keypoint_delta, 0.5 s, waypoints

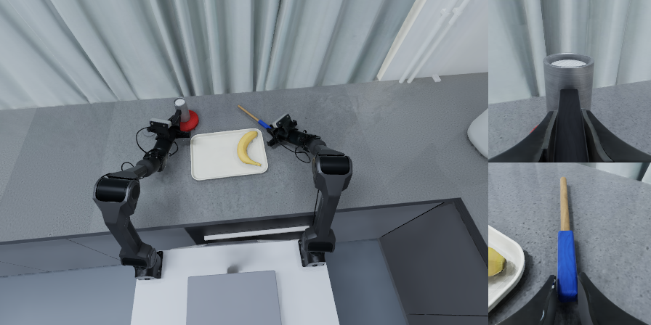R 104 897 679, -62 44 65, 72 0 69, 15. L -281 816 670, 18 11 98, 98 1 -19, 18. Camera 917, -1 87 50, 100 1 0

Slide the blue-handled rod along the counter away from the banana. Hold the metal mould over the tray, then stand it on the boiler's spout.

R503500503518502516496501493 L500484498484484504519484498
